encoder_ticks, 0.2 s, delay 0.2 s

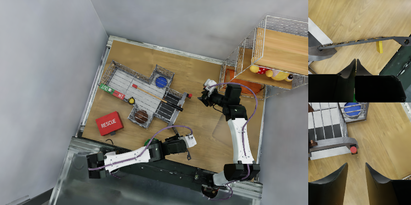R joints 13 110 101 -41 -41 -39, 451 -111 194, 33 74 -58, 92 -40 1, 34. L joints -66 87 68 -32 -6 -6, 176 -38 139, 36 -53 -77, -83 -56 -1, 0. Camera 172 93 1117, 19 4 -98, 23 -97 0
2192,3302,3194,1585,1582,1602,34,1299,3043,2823,1687,1978,1977,0

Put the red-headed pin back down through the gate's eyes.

2203,3322,3156,1633,1572,1597,33,1299,3043,2823,1687,1978,1977,0
